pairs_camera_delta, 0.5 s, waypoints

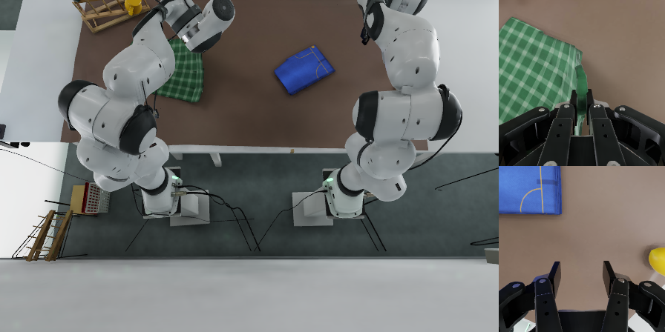R 464 -489 1065, 0 24 97, 85 -52 13, 51. L -194 -513 1108, -35 -17 92, 92 -23 31, 12. Camera 1139, 0 -25 -97

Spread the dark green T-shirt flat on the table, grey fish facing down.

R: position x=+0 y=+0 z=+0 grip=+1 | L: position x=+75 y=-34 z=+102 rotation rx=-19.7 ry=-7.6 rz=+6.3 grip=-12
